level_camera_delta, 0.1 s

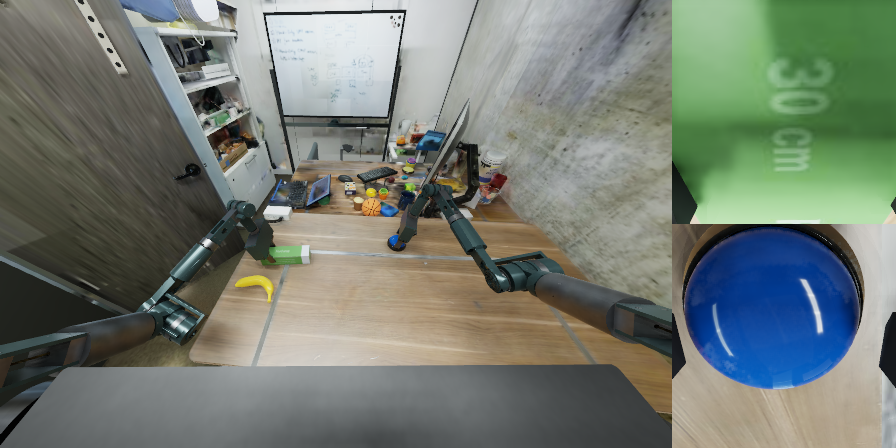R 288 672 578, -13 99 5, -33 0 -94, 80. L -282 678 494, 23 97 0, -5 1 100, 52. Base. Camera 721, -1 70 71, 100 1 0

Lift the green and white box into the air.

R501467498499500500500 L501476500500500500459 B500500500
